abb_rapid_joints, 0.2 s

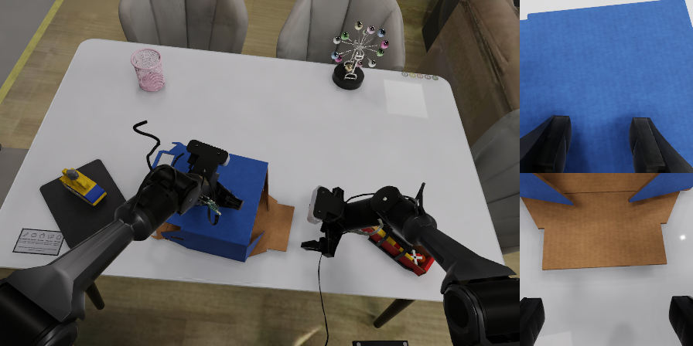R joints 7 100 -56 46 42 -97, 319 -130 63, 12 53 -84, 98 -22 1, 84. L joints -31 97 -70 4 39 -14, 356 97 142, 47 -23 -85, -38 -92 3, 39. Camera 6 47 814, 51 -6 -86, 3 -100 9
T_ROB_R: MoveAbsJ [7.5,100.1,-56.2,45.5,42.2,-96.9], vmax, fine, tool0;
T_ROB_R: g_MoveTo 83.9;
T_ROB_L: MoveAbsJ [-30.8,97.1,-70.1,4.2,39.4,-13.9], vmax, fine, tool0;
T_ROB_L: g_MoveTo 39.3;

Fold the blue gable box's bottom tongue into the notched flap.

T_ROB_R: MoveAbsJ [10.4,103.1,-56.6,39.2,38.0,-91.5], vmax, fine, tool0;
T_ROB_R: g_MoveTo 71.7;
T_ROB_L: MoveAbsJ [-30.4,99.2,-68.5,5.6,40.6,-14.0], vmax, fine, tool0;
T_ROB_L: g_MoveTo 40.4;
